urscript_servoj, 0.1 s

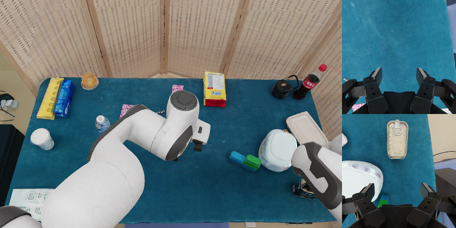R joints -15 -25 -21 -160 -11 136 28, 297 -451 191, 0 2 -100, -99 16 0, 80. L joints -14 -16 -19 -146 -7 131 29, 358 9 234, 1 -1 -100, -97 22 -1, 59. Camera 7 41 1109, 49 0 -87, 4 -100 2
servoj([-0.2587, -0.4339, -0.3731, -2.7968, -0.1963, 2.3735, 0.4894]) # right
rq_move(15) # right
servoj([-0.2488, -0.2815, -0.3388, -2.5452, -0.1193, 2.2877, 0.5078]) # left
rq_move(77) # left

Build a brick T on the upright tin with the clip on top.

servoj([-0.2828, -0.3343, -0.4271, -2.7735, -0.2157, 2.4520, 0.4336]) # right
servoj([-0.2549, -0.1449, -0.3933, -2.4584, -0.0796, 2.3218, 0.4250]) # left
rq_move(76) # left
